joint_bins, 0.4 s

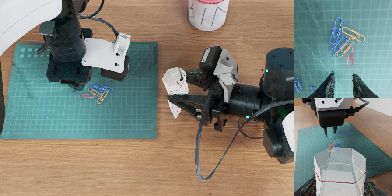R joints 13 123 40 63 -56 -15, 369 -16 70, 32 93 -19, 94 -33 -2, 48. L joints -12 122 92 -59 0 79, 397 169 47, 1 0 -100, -100 0 -1, 22. Camera -22 7 715, 50 5 -87, 4 -100 -3

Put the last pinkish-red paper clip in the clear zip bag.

128 128 128 128 128 128 117 128 138 125 129 127 127 60
